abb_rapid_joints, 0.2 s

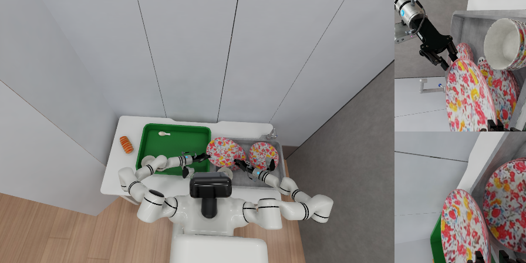R joints 6 61 -143 -95 7 -24 132, 325 -176 172, 55 70 -46, -29 -36 -89, 26. L joints -27 -87 142 81 30 21 18, 355 0 163, 34 -85 -41, -17 37 -91, 2. Camera -120 48 1435, 46 3 -89, 6 -100 0
T_ROB_R: MoveAbsJ [6.5,61.3,-143.4,-95.2,6.9,-23.9,131.7], vmax, fine, tool0;
T_ROB_R: g_MoveTo 26.3;
T_ROB_L: MoveAbsJ [-27.3,-86.8,142.0,81.3,30.1,20.9,17.8], vmax, fine, tool0;
T_ROB_L: g_MoveTo 1.9;

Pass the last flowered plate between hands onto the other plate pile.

T_ROB_R: MoveAbsJ [9.3,63.5,-144.4,-93.9,6.9,-22.1,132.8], vmax, fine, tool0;
T_ROB_R: g_MoveTo 11.4;
T_ROB_L: g_MoveTo 0.0;
